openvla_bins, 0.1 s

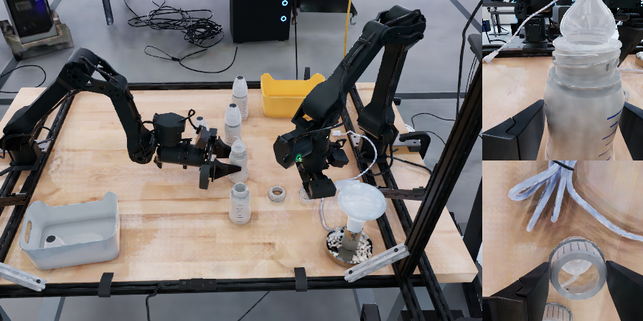R 165 69 1074, 1 73 68, 21 67 -72, 38. L -8 3 1112, 99 13 2, -7 67 -74, 46. Camera 813, 1 -74 -68

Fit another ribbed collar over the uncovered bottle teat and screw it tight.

128 123 123 128 128 128 0 128 128 128 128 128 128 1
